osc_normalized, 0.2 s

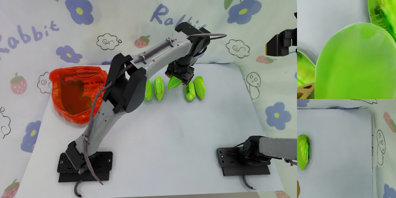R 277 -357 310, 46 -1 -89, -1 -100 1, 94. L 318 -68 96, 5 -7 -100, -60 -80 2, 50. Camera -51 93 640, 45 -4 -89, -4 -100 3

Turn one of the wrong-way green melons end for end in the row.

[0.000, 0.000, 0.000, 0.000, 0.000, 0.000, -1.00, -0.002, 0.000, 0.000, -0.031, 0.047, 0.597, 0.05]
